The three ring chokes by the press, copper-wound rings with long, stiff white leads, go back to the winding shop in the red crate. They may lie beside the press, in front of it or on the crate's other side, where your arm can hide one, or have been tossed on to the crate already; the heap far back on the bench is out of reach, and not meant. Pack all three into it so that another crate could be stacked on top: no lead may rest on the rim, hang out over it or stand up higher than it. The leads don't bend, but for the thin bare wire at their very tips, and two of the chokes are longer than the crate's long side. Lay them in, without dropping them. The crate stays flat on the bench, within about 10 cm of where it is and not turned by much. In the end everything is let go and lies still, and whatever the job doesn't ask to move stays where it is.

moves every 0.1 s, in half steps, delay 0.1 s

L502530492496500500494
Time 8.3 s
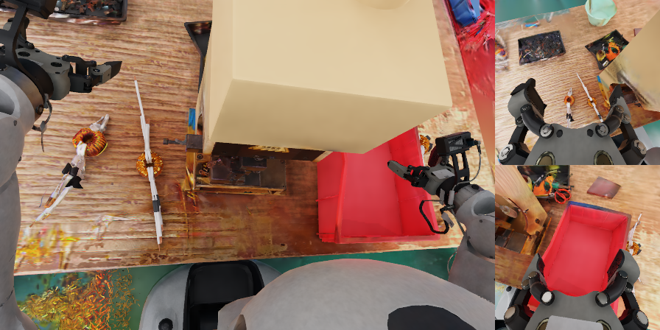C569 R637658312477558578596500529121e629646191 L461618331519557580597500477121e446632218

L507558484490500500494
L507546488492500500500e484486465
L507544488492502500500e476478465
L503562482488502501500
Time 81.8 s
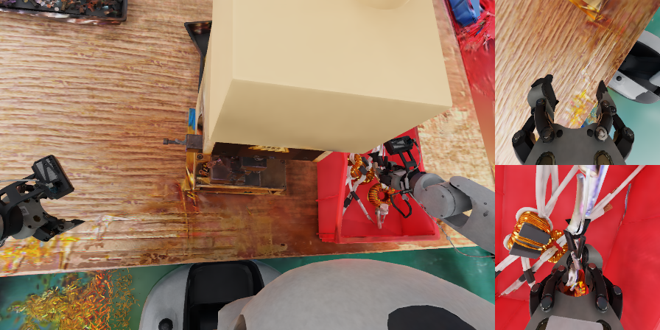C569 R653708315490586550596496526016e682601230 L450678279549581533558498418074e424557219

hold
hold
R500500500500500500536
R500500500500500500536
R500500500500500500528
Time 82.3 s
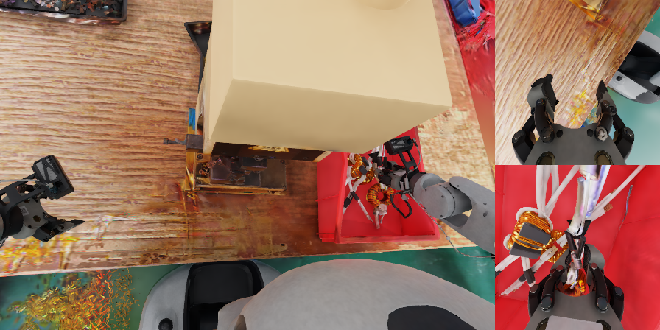C569 R654708316491586551597495526031e682601230 L450678279549581533558498418074e424557219

R484502495498498504510
R480504493
R484506493
R496506494
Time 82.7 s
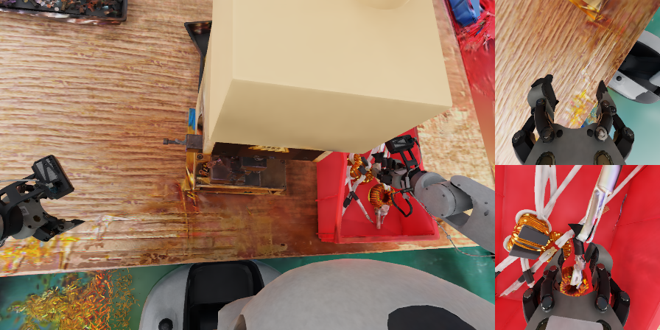C569 R653708316490585551596495526049e682601230 L450678279549581533558498418074e424557219

R498506494
R498506494
R498506494
R498506494
R498506494
R498506494
R498506494
R498506494
R498506494
R498506494
R498506494
R498506494
R498506494
R498506494
R498506494
R496474490
R497444486
R504408490
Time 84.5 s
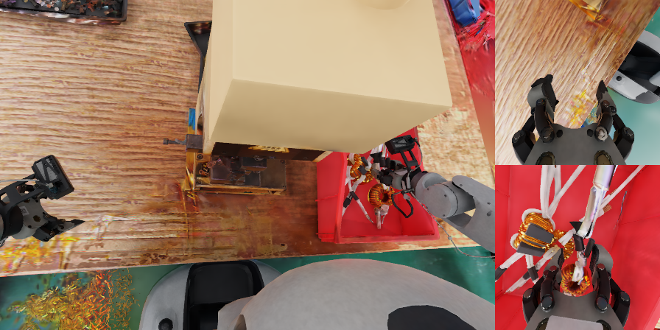C569 R651705315489586550596497526050e683598230 L450678279549581533558498418074e424557219

R510392492
R510382496
R510382496
R510386498
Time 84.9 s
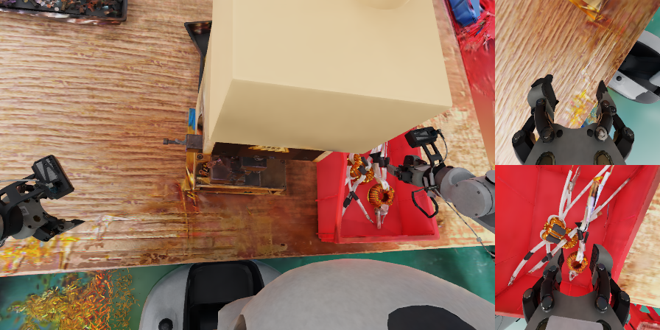C569 R651684313488586549597498526050e685581226 L450678279549581533558498418074e424557219

R508390498
R508434500
R510476502e494474498
R506498498e498488504
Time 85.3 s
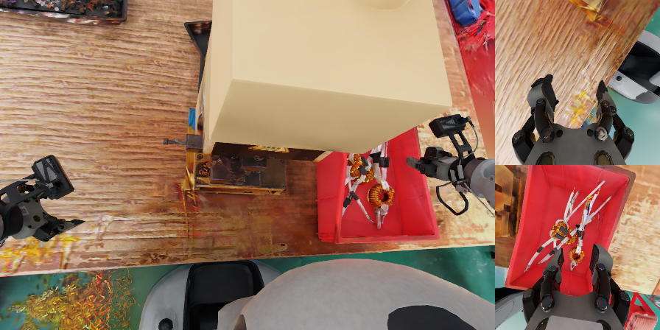C569 R651667313489586550596497526050e684568222 L450678279549581533558498418074e424557219

R506500498
R504500500
R504500500
R504498500
R504500500
hold
